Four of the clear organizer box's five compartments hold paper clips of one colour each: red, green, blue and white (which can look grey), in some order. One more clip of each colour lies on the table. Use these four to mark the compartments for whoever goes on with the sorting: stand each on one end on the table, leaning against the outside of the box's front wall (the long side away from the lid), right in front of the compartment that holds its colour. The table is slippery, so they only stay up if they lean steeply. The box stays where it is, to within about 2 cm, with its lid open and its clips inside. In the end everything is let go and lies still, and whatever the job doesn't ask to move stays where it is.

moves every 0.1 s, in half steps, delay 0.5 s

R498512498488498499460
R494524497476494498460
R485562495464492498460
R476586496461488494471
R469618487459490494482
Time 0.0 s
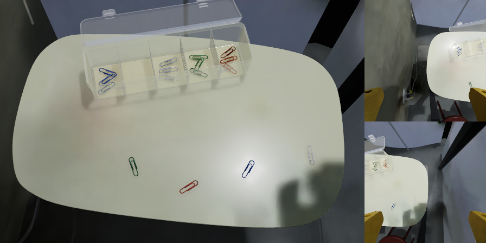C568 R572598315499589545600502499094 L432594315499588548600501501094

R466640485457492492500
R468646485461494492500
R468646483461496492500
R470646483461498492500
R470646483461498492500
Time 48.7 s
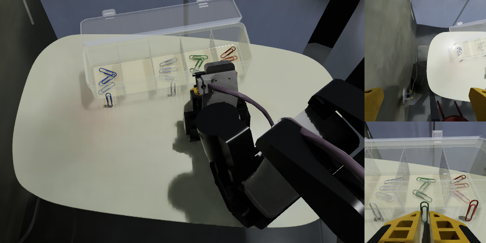C568 R514668334484540590598498518007 L432594315499588548600501501094

hold
hold
R502494484
R505488469
R518472462492502499500
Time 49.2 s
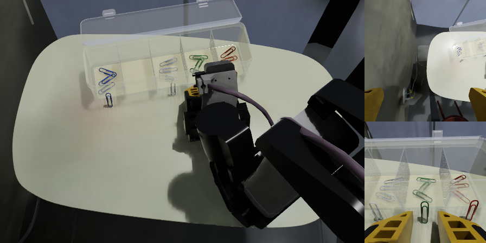C568 R514668334484540590598498518026 L432594315499588548600501501094

R526452459486506499500
R545414465484512504500
R559394468485514508500
R574376474487514511540
R577366486489512513540
R578362492490510515540
R576364494489506513529
R576370492489502511518
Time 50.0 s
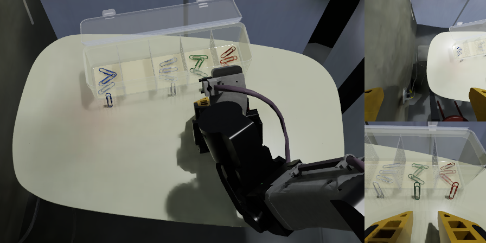C568 R521661324490557582598492518026 L432594315499588548600501501094

R575374490489498509500
R577376490489496507500
R578376492486494505500
R576376492486494505500
R574380494484492504500
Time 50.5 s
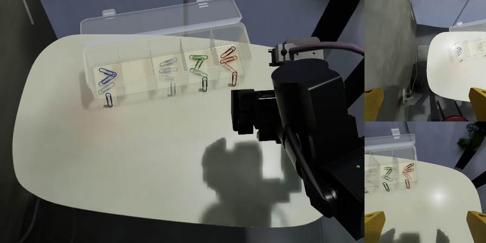C568 R542638319498570572600497506093 L432594315499588548600501501094

R564390497482492504500
R556398500482492502500
R536420502484492502500
R524436504486494501500
R508462503492494501500
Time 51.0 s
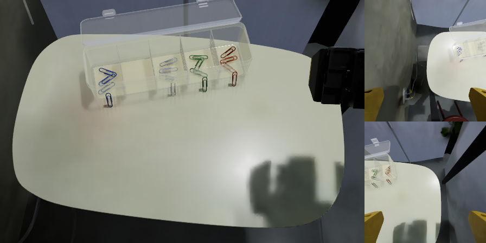C568 R563615315501582558600500497093 L432594315499588548600501501094

R502478504
R498490498
R498492496
R498494496
R498494496
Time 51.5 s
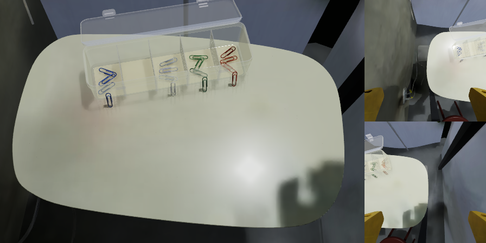C568 R572599315499590544600502498093 L432594315499588548600501501094

R500494496
R500496498
hold
hold
hold
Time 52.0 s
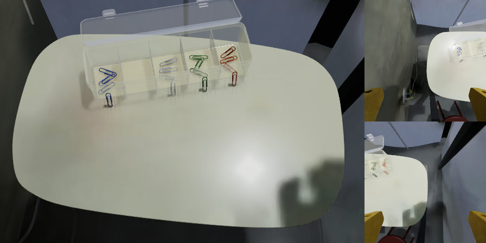C568 R572599315499590544600502499093 L432594315499588548600501501094

hold
hold
hold
hold
hold
